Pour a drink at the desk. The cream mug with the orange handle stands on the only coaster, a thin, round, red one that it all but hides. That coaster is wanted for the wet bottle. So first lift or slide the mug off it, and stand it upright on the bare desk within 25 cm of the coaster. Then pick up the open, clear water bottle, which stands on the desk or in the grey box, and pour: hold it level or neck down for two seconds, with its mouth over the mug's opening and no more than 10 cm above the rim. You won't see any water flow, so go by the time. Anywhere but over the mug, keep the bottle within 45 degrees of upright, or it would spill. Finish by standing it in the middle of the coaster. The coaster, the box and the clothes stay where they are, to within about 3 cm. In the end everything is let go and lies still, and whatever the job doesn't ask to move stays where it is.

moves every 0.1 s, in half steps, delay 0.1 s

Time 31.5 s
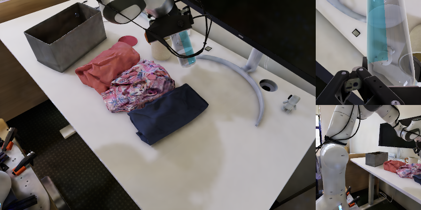C551 R524612426540579547410543504065e403535336

R517496500498504494490
R515496501498504494490
R514496503498504494490
R510498505
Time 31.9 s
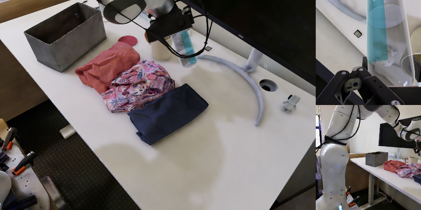C551 R525611425542578546411545505065e403535336

R508502506
R506502504
R505502502
R505500502
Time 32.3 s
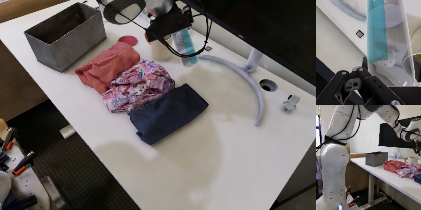C551 R526611426543578545411546505065e403535336

R505498502
R503496503
R503496503
hold
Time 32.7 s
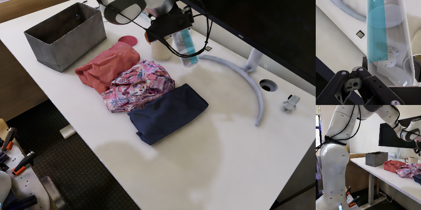C551 R526611426543578545411546506065e403536337

hold
hold
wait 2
R494512500494500496490
R489524504488500490490
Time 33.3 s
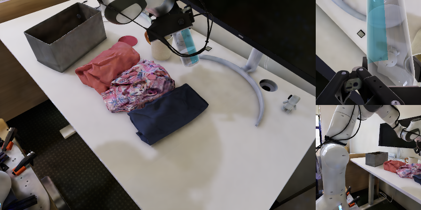C551 R527611426544578545412547505065e403536337

R487528505478502480490
R484528504473502471490
R485516501469502467490
R488506496468500465490
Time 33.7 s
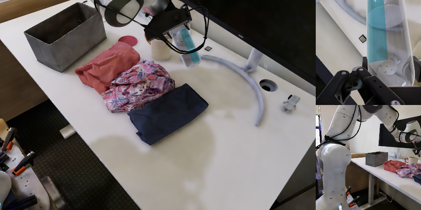C551 R526614427552578535417556499065e401537341

R492494490468500463490
R497490486468500463490
R499490485468500463490
R500490487468498463490
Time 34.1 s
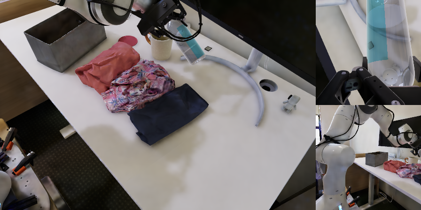C551 R526613427567571521429570488065e394538349

R500492489465498462490
R502492489465498462490
R503490490465500462490
R504490492465500462490
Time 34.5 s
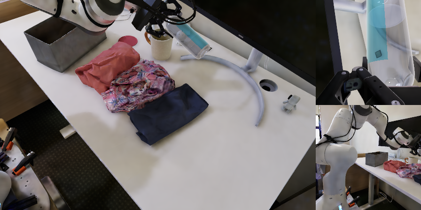C551 R525610427580560509444579473065e385542358

R504490492466500463490
R503490490468500465490
R505492490471500468490
R506494487475500473490
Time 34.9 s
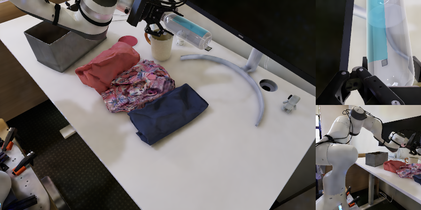C551 R524607428589545501459582459065e375550367

R507496485480500480490
R508498482484502485490
R508500482490502491490
R510502481496502495490
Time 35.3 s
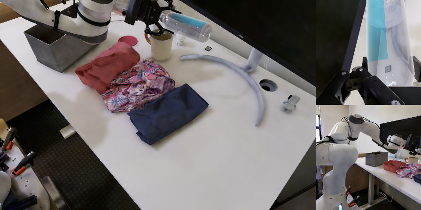C551 R524606429594535497468581451065e370558373

R510502481
R510502481
R508502482
R507504485
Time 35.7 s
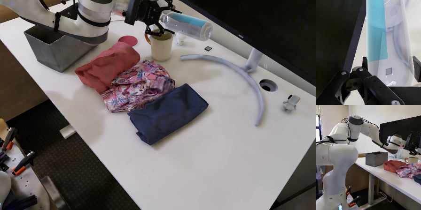C551 R525605428594532496470581450065e369559374

R503508486
R502508489
R500506494
R499504498
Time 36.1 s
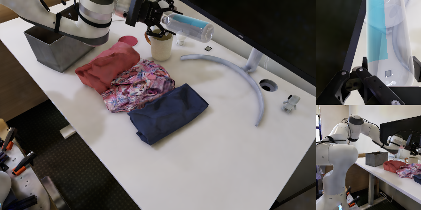C551 R525606427594533496470581450065e369559374

hold
hold
hold
hold
hold
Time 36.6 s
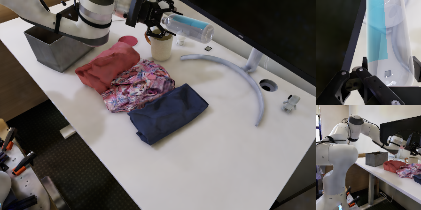C551 R525606426594533496469581450065e369559374

hold
hold
hold
hold
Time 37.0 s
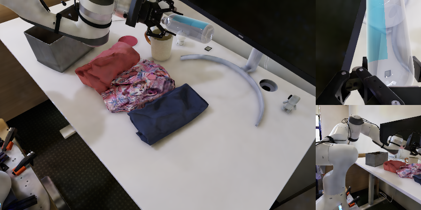C551 R525606426594533496469581450065e369559374

hold
hold
hold
hold
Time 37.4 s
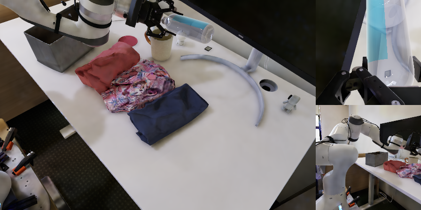C551 R525606426594533496469581450065e369559374

hold
hold
hold
hold
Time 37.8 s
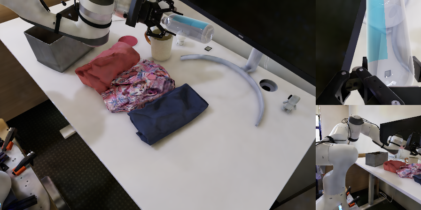C551 R525606426594533496469581450065e369559374

hold
R500504500506500506490
R501508497511500513490
R503514497521500524490
R504516494531500533490
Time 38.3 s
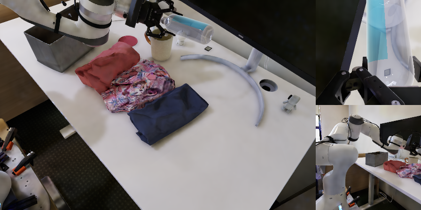C551 R525607427594535497468582452065e371558373

R506516494538500540490
R503512497539498543490
R500510500540496545490
R496508506540494545490
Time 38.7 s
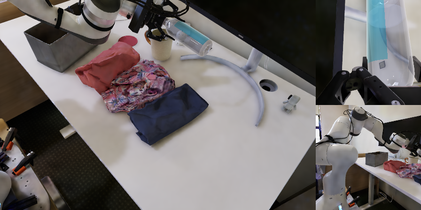C551 R526611425586550502453582468065e379549365

R494506506539494543490
R492504507538494542490
R491506505536494542490
R492510503536496542490
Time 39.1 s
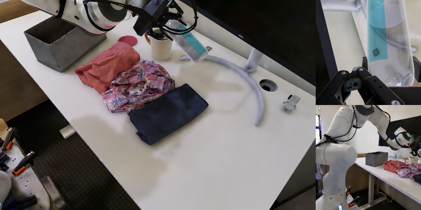C551 R526613427573566516436575484065e390540353

R494514500534496541490
R494518496534496541490
R495514493532496542490
R499510492533496544490
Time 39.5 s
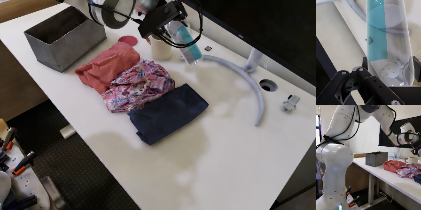C551 R525612428559574532422563498065e398536342

R500472489532498542490
R499436492531498540490
R484402504526500531490
R469382515520502525490
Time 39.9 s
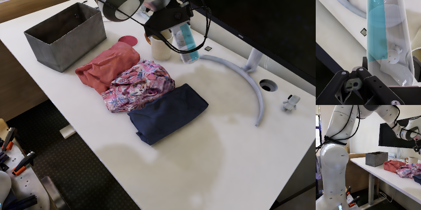C551 R526605426545577545412547509065e402534334

R453380528516504520490
R444384535515508518490
R438394539513512519490
R434402541513516519490
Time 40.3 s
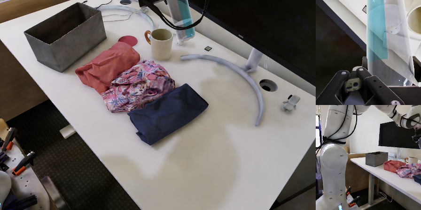C551 R520581431541575552409540515065e397530329

R422422549516520522490
R413440559519522523490
R413482559517522524490
R418518555517522524490
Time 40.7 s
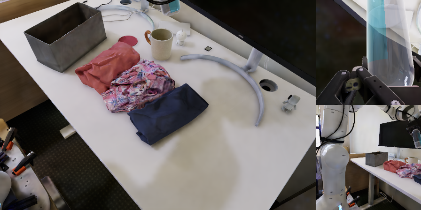C551 R507563440541571557409531526065e391527327

R424546548514522522490
R451554528510518516490
R456568524509516514490
R456578524511516513490
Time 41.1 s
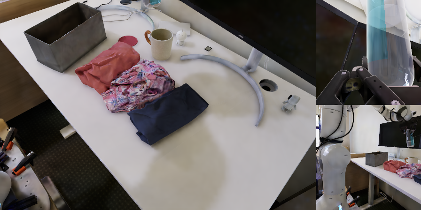C551 R495563449539570559409521536065e388526327

R451588528514516514490
R458578519508514512490
R459584517508514512490
R459588517508514512490
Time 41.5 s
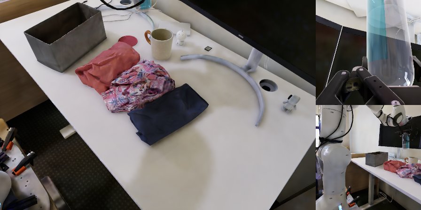C551 R488571455540568562410514542065e386526327

R456596520510514511490
R466586512508512510490
R469590513508512510490
R472596516508512510490
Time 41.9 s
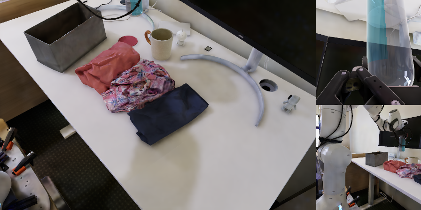C551 R481579459540566564412508547065e385526329

R469606522508514510490
R476594517505512509490
R480600516505510509490
R489600510505510507490
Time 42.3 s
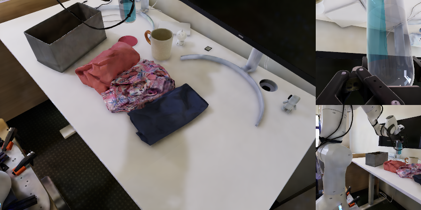C551 R475589462540564565414502551065e385526331

R493600509503510508490
R499582504502508506490
R504576501499506504490
R511570494499506503490
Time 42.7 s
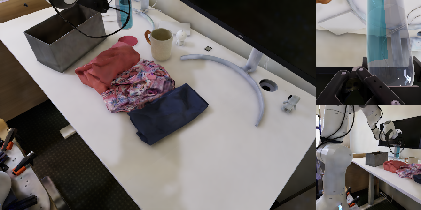C551 R472598465540564566415499553065e386528334

R512568492499506503490
R510566492499506503490
R510562492
R509558495
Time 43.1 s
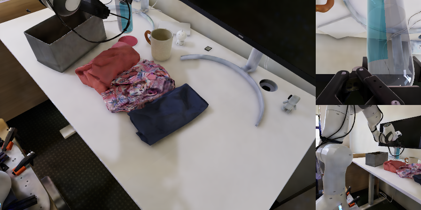C551 R472603465541564565416499554065e387529336

R510556492
R510554492
R510556492
R510550492
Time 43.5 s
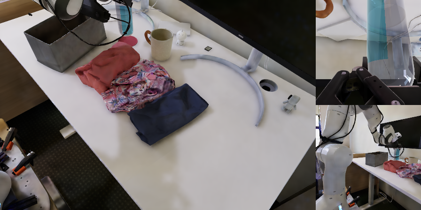C551 R472606465541563565416499554065e388530337

R510546492
R510540492
R509536490
R509536490
